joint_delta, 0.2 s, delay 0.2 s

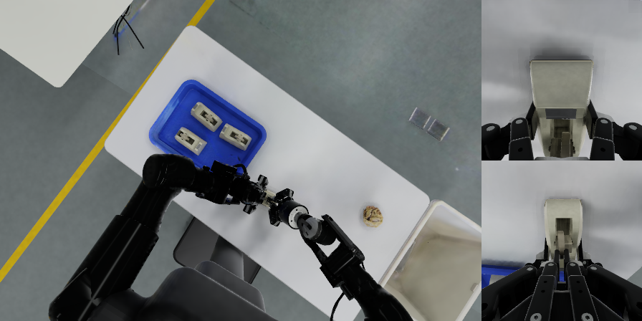R joints 60 -6 -16 65 43 -18 -25, 275 -1 86, -6 42 -91, -99 -15 0, 8. L joints -60 -2 27 -62 113 -18 -6, 268 30 29, 6 -34 -94, 99 14 1, 50. Camera 306 148 1003, 3 2 -100, 56 -83 0

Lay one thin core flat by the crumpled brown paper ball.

R525473511555513469502492 L516507473500528483492458
